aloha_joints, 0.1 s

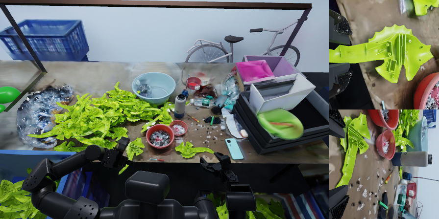R joints 22 -25 -52 -156 -46 69 25, 388 -331 101, 88 29 -38, 33 -94 3, 81. L joints -82 69 -74 -132 151 45 73, 366 171 43, 36 -14 -92, -34 -94 1, 34. Camera -126 -47 1074, 68 -1 -74, 0 -100 1
[-1.434, 1.212, -1.295, -2.306, 2.632, 0.793, 1.266, 0.41, 0.383, -0.429, -0.916, -2.726, -0.808, 1.213, 0.432, 0.99]

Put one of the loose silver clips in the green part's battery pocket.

[-1.543, 1.186, -1.253, -2.285, 2.814, 0.825, 1.371, 0.22, 0.156, -0.725, -0.793, -2.556, -0.981, 1.406, 0.321, 0.77]
